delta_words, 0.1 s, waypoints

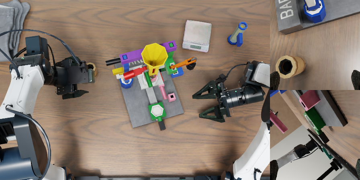R 214 847 236, -92 36 -13, 38 79 -48, 91. L -168 809 315, 56 80 22, 9 20 -97, 81. Camera 925, 0 95 33, 100 0 0

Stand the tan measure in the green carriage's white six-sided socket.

R right 1 tipaway 0 L left 19 down 13 away 26 tipnear 5 ccw 5 tipright 6 open 1
